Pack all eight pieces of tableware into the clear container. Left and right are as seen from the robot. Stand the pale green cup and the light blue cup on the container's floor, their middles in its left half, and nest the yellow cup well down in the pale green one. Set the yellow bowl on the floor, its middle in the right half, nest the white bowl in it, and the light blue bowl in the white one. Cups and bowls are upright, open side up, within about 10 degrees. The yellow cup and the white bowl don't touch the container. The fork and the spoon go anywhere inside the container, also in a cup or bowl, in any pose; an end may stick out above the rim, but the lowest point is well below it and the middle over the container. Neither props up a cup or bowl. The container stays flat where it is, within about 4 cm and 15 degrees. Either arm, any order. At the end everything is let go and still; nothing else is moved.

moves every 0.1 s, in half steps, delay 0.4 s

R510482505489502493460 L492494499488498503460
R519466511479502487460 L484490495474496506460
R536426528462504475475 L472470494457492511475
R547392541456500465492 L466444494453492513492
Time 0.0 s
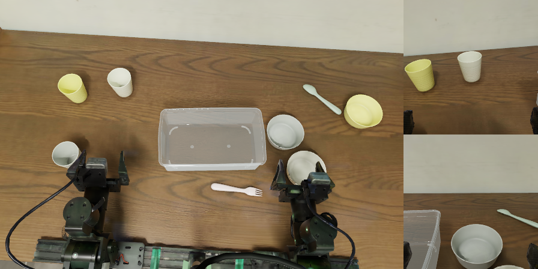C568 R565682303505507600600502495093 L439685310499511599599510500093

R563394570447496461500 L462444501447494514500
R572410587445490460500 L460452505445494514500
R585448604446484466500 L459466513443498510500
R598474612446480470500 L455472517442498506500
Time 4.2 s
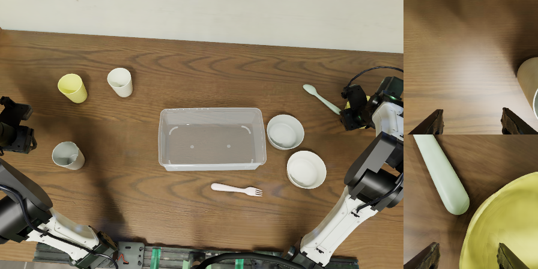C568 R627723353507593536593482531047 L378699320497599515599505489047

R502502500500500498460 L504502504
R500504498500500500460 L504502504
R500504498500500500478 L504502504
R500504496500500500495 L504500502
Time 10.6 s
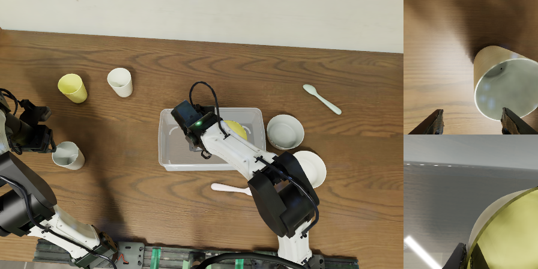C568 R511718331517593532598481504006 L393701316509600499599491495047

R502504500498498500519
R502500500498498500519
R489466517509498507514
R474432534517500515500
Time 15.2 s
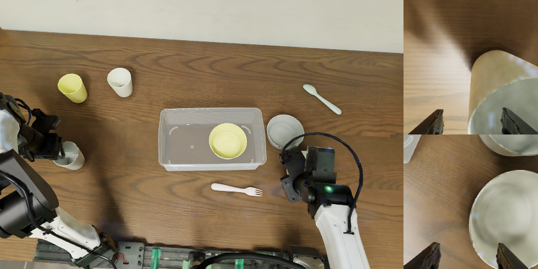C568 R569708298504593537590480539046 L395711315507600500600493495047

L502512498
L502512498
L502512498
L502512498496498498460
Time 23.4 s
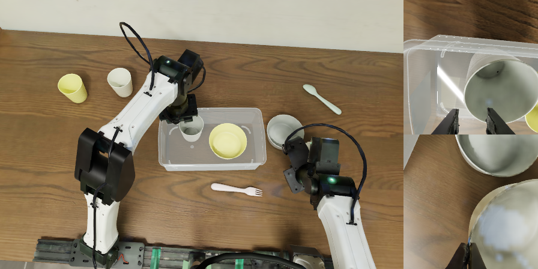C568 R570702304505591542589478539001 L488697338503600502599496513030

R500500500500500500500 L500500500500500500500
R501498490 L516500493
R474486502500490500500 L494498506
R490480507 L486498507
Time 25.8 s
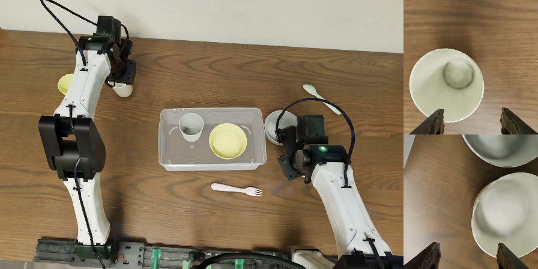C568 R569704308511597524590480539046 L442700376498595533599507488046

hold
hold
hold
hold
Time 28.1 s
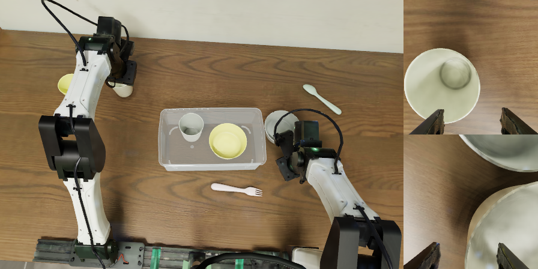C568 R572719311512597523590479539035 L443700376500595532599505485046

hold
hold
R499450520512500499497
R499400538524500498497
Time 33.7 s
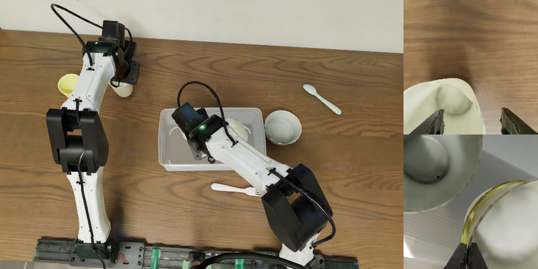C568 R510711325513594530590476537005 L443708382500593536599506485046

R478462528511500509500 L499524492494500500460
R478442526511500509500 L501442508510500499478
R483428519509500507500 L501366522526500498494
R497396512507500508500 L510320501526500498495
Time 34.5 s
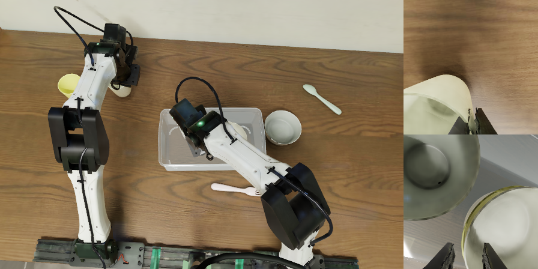C568 R509707326514594530589475537024 L443710380500595532599505485007

R648458528498474526500 L614422382492496501495
R636480525492466529500 L612430376494492500495
R624478530490462531500 L608420378502490500495
R617474536490462533500 L610414378510488499495
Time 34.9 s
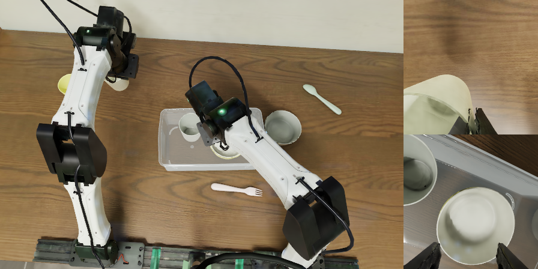C568 R520691331507593535591480535046 L449687370499594533599506485007

R611474545490460533500 L610418374512486497495
R608488557488460531500 L610440372508484497495
R610498557486462527500 L608458372506484498495
R600504557488464523500 L591502390506482498495
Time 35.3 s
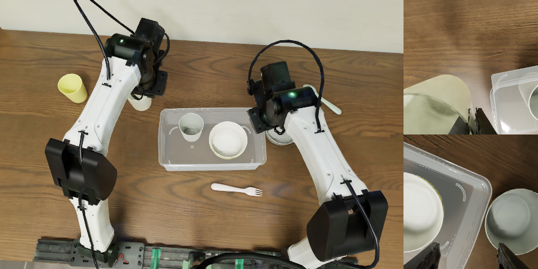C568 R549689336496596529592492539046 L470681350498597524598506482007

R592506556491466519500 L574534407508482497495
R563534548495470514500 L536542445510482495495
R543562543499476512500 L510536475510486495495
R512562523501482510500 L493504492512490495495
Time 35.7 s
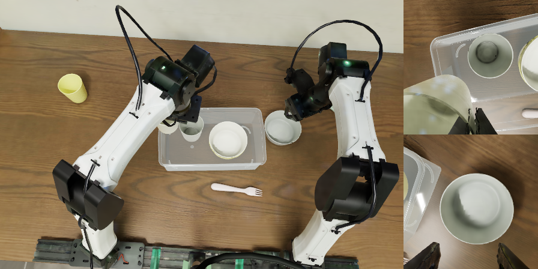C568 R571691343482598511588511547046 L490676329496597523598508482006

R493548513503488510500 L492478497512494495495
R488518507507492508500 L496462500512496493495
R490502499505496508500 L498460502512496493495
R490488501505496508500 L498462502512498493495
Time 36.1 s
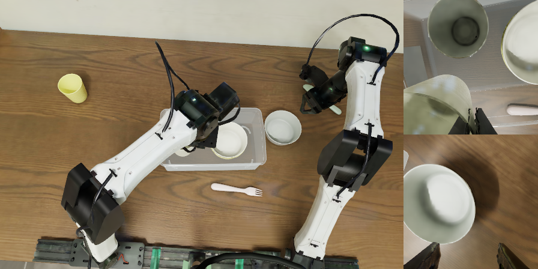C568 R583701349476597500581520555046 L498689320494597521599509487006

R490482501507498508500 L498462500512498493495
R492480503507498508500 L498466500510498495495
R492480503507498508500 L500480500506498498495
R492480503506498506500 L502494500
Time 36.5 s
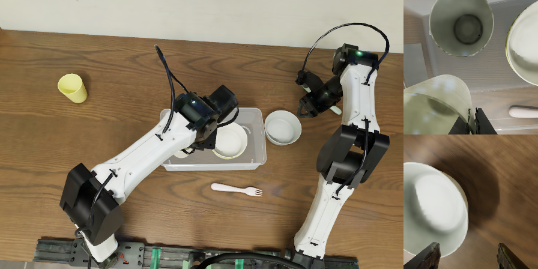C568 R584707350476597498580521556046 L497690320493597522599509489006

R494480502506498506500
R498482502506500504500 L504498500
R500484502 L504498500
R500488500
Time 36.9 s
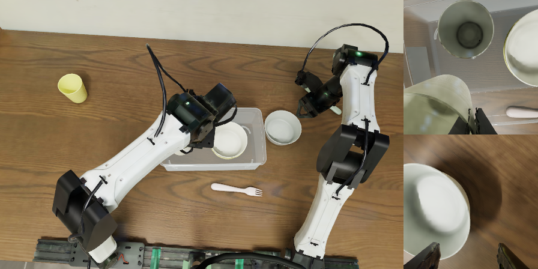C568 R583708350474597498579522557046 L497685320495596526599507491006

R502496500
hold
R502504498
R502504498
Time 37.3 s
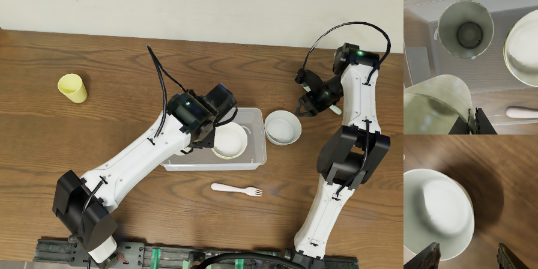C568 R582705351472596500578522558046 L497685320495596526599507491006

hold
hold
hold
L500520502
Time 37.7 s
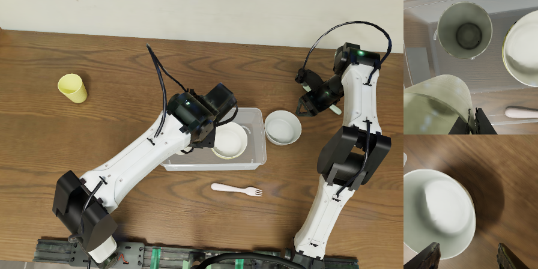C568 R582705350472596500578523558046 L497685320496596527599507491006

L498538504498498498495
L500582502496498500495
L496622494490500503495
R498514500 L491626491490500505495
R498526500 L489616487488500505495
R492548497 L489592487488498505495
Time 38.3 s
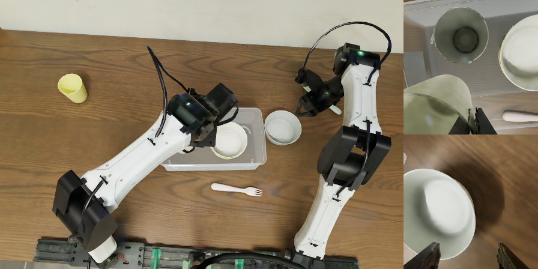C568 R582705350472596501578522558046 L498687321498596529599505491006

R488562495496500498500 L489574487490498503495
R483556493 L489556489492498503495
R485544493 L489550487492500503495
R486528497 L491540489492500503495
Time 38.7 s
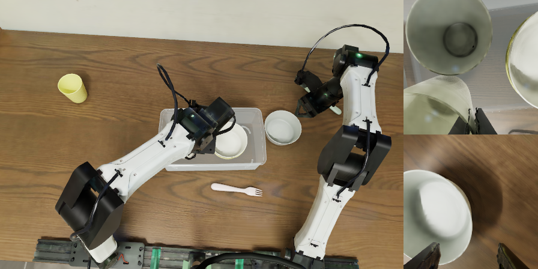C568 R582708351472596502578521559046 L499702322498596528599505491006

R484520499 L489536487492498503495
R486512501 L491532489492498503495
R488508501 L491530489492500503495
R490504501 L491528489492500503495
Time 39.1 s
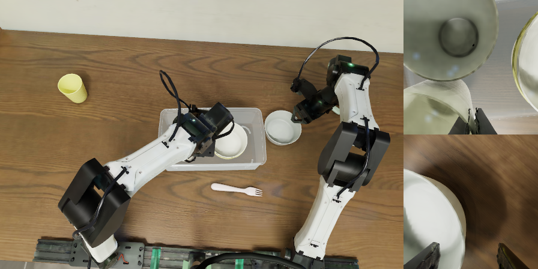C568 R582717350472596501578522558046 L499707322497596528599505491006

R490504501 L491528489492500503495
R490504501 L491524491492500503495
R490504501 L496516494
R492504501498500498460 L498506498498500500519
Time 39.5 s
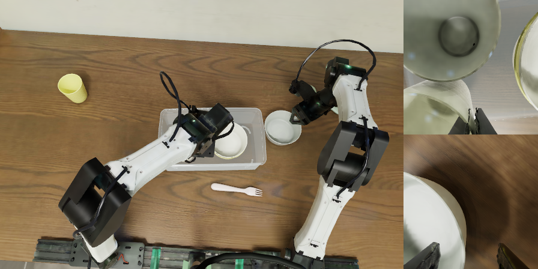C568 R581719350472596501578522558046 L499708321497596528599506491006

R496504500498500498460 L498500500500500500519
R500504498498500500477 L513466513507500491513
L526432528517500483500
L524412526517500483500
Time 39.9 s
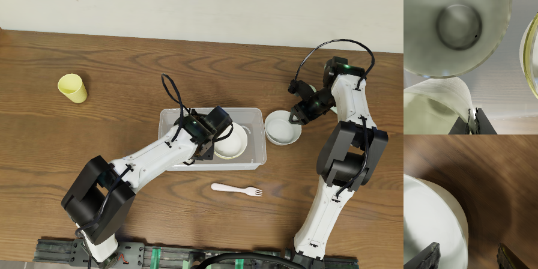C568 R580719350472596501578522558035 L498711320496597525599506491009

L520394523515500485500
R503492512504500498500 L505358514513500487500
R508480524510500497498 L495334510511500489500
R510460523510500497498 L454352527512504493523
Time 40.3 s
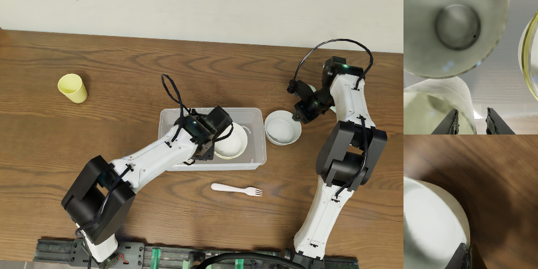C568 R580719350473596501579522558003 L499711320497597525599505491024

R509442519508500497498 L413384544510508497523
R513406509506500500498 L367446555504512504510
R516378505506500500498 L352488558500520506500
R500364502514500505498 L349496556502526504500
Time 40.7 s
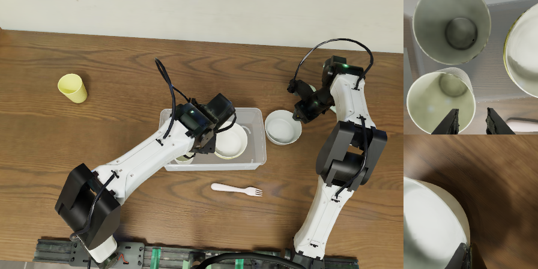C568 R580718351473596502579521558003 L498694321499596526600504491030

R480370497519500511498 L351492554502530504500
R437386480520500523498 L357478556506532500500
R402376481528500528498 L360474558510534499500
R366386471526498526498 L362474562510536499500
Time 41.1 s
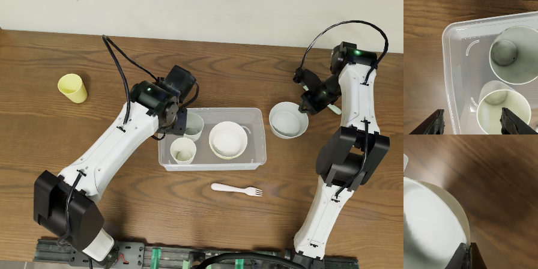C568 R580702351474597502579520558003 L476689331497597526600505492046

R340410469518494525498 L364474567510536499500
R331468463497490514498 L367478575512536499500
R337514463482490503498 L367482575510534499500
R361556467471492490498 L365482575510534497500
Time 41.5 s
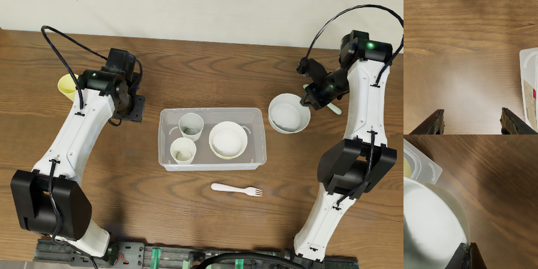C568 R573685347468594510578520560003 L449690341498597526599506486046

R386576470466492478498 L365480575510532497500
R437584484473498480498 L387510574510530499500
R476586498479504485498 L413536574510528499500
R502554502489506491498 L460550557508522499500
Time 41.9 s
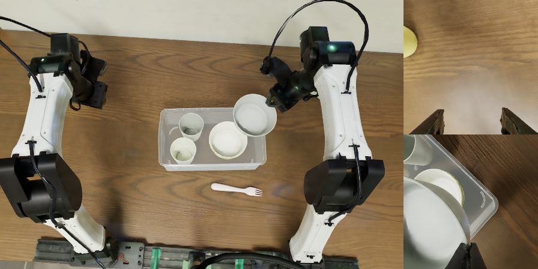C568 R545679341464593507570522568003 L424689352502596528597505477046

R510532503494506494498 L487546545508516499500
R508524503494504498498 L500516524508510499500
R506522504494504500498 L505502510504508498500
R504522504494502500498 L506500502502506496500
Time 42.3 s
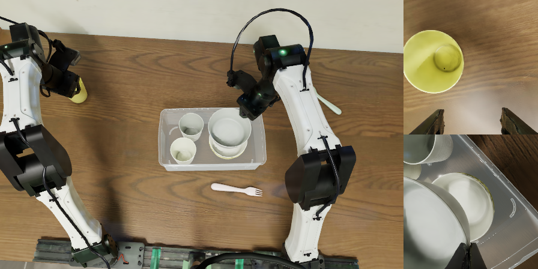C568 R532689338472596495569524569003 L405695363505596529595504468046

R504522504494502500498 L506500502502506498500
R502520502 L504500502
R502512500 L504500502
R502504500
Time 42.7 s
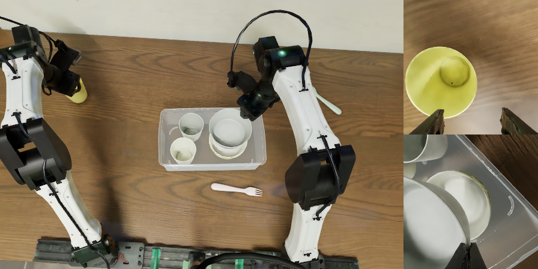C568 R532690338473596495570523568003 L403699367506595532593506465046

hold
hold
hold
hold
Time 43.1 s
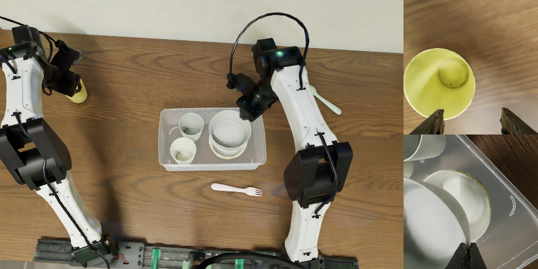C568 R532692338474596493570524567003 L404699367507594532593506463046

hold
R498516502502500506498 L497516508
R496534504507500510498 L497534516
R500556498505500510498 L499554520
R500558494505498510498 L505566516
R497538492505496508498 L507558512494498498500
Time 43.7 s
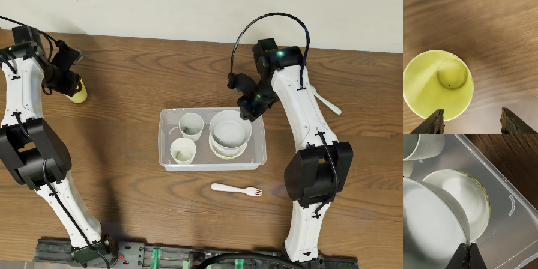C568 R533693339473596493570524567003 L404699368508594533592506462046

R498520494506496506498 L507546508494498498500
R496504498508496503498 L507530508
R496498498506496502498 L507520508
R496488498506496502498 L508512503
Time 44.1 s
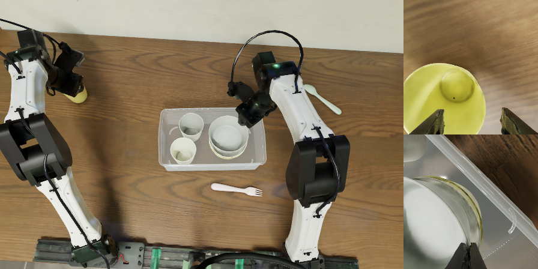C568 R533707339470595493571527565003 L403706371507594534592506462046

R496486496506496502498 L508508501
R496486496506496502498 L510506499
R496484496504496502498 L510506499
R496484496504496502498 L510506499
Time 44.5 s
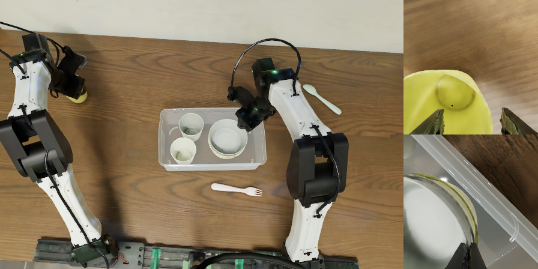C568 R533711339469595494570527565003 L403711372508594533592505462046

R496484496504496502498 L510506499
R496484496504496502498 L508506499498498500460
R498486498504496502498 L504504500500498500460
R498486500 L500502500500498500478
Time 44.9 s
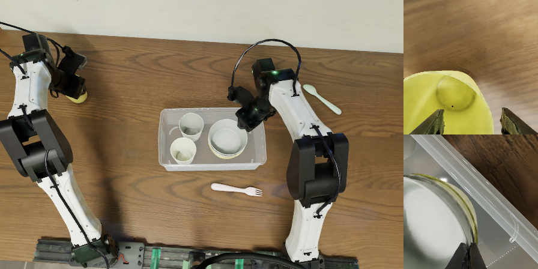C568 R533711339469595494570527566003 L403711372508594533592506462046

R498488502 L498500498500498500495
R500492502 L498500498498498500495
R500496502 L498500498498500500495
R500496500500500500522 L493434509510500505495
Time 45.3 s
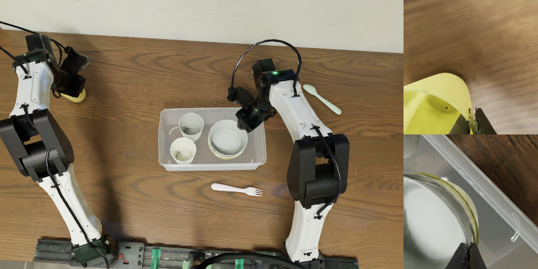C568 R533711339468595494570527566003 L404712373508594532593505462006

R500496500500500500522 L487368521523500508495
R499484514506500500514 L500324506525500508495
R496470528512500501500 L511292491527500510495
R500452528512500501500 L553320458517500507495
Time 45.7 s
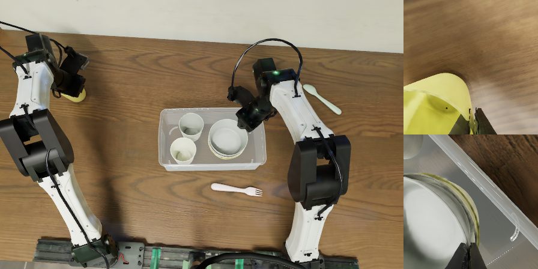C568 R533710339468595495569527567007 L404712373508594532593505463006

R505438522510500499500 L588354444510502503495
R513404513508500499500 L623402425500504502495
R519376511508500499500 L634440413490502499495
R545368517512502497524 L634440411494500500495
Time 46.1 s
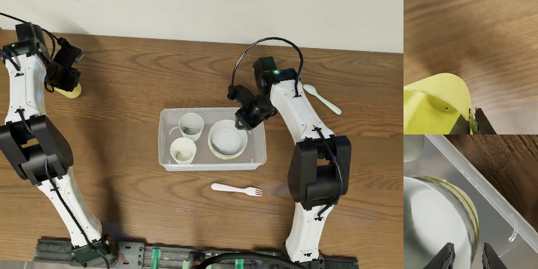C568 R532708340467594497569526568024 L405696369507594532593505463006

R570376521514500495524 L629424415
R608440533515500491512 L629414415506494504495
R636506549519498487500 L631414415508494503495
R654560550515496481500 L631432415506492504495
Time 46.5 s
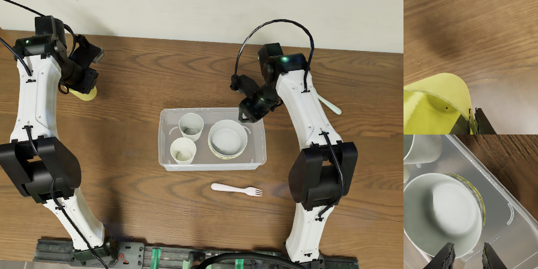C568 R534693339467594496568526568030 L427685358509596528591504459006

R656574550515494479500 L629448415504492502495
R653578546515490479500 L626460413504490502495
R653582544513490479500 L625468415506490502495
R653590542511490479500 L625474415506488502495
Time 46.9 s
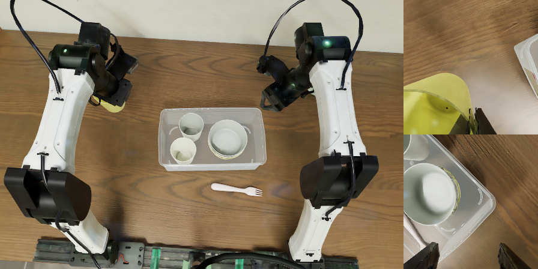C568 R551679344469595509571517568048 L452676344509596526589504455006

R653594542511490479500 L623480415506488502495
R651596540511490481500 L601512429506486500495
R651594540509490483500 L585542446506484500495
R621612544505490488500 L540556473504484500495
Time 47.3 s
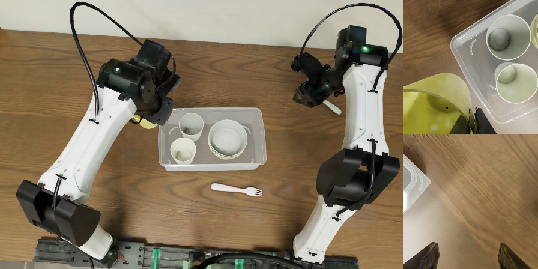C568 R576684353477594524572499570048 L478673330508597523587504452006

R592622556507490489500 L511552491506486502495
R545610547504492494500 L492526503506490502495
R510594535498494498500 L488502505506494502495
R497566518 L494484506508498497495
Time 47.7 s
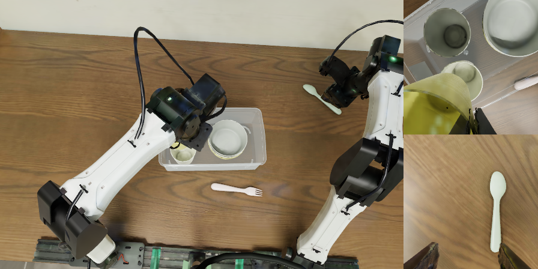C568 R601695360485593534570485570048 L497679317507597523588505452006

R495552510494498502500 L496480506508498497495
R492546507492498503500 L496480504508500497495
R492546505492498503500 L496480504508500497495
R492546505492500503500 L496480504506500498495
